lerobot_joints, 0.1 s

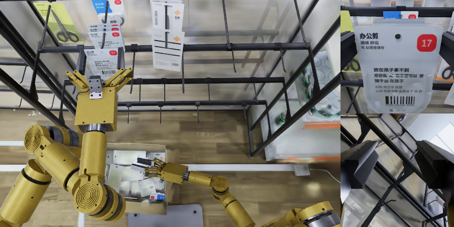R joints -103 96 82 -77 88 45 114, 326 101 597, 31 93 -22, -60 36 71, 43. L joints -24 110 -27 -86 -19 133 -73, 491 110 1254, 98 1 -18, 1 -100 -1, 83. Camera 68 -50 1909, 35 -1 -94, -5 -100 -1
{"right_j1.pos": -103.0, "right_j2.pos": 96.1, "right_j3.pos": 81.9, "right_j4.pos": -76.7, "right_j5.pos": 87.5, "right_j6.pos": 44.8, "right_j7.pos": 114.0, "right_grip.pos": 48, "left_j1.pos": -23.6, "left_j2.pos": 110.5, "left_j3.pos": -27.3, "left_j4.pos": -86.4, "left_j5.pos": -19.2, "left_j6.pos": 132.9, "left_j7.pos": -72.8, "left_grip.pos": 92}

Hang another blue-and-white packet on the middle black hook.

{"right_j1.pos": -103.0, "right_j2.pos": 96.1, "right_j3.pos": 81.9, "right_j4.pos": -76.7, "right_j5.pos": 87.5, "right_j6.pos": 44.8, "right_j7.pos": 114.0, "right_grip.pos": 49, "left_j1.pos": -23.6, "left_j2.pos": 109.8, "left_j3.pos": -26.7, "left_j4.pos": -86.8, "left_j5.pos": -19.3, "left_j6.pos": 132.4, "left_j7.pos": -73.1, "left_grip.pos": 77}
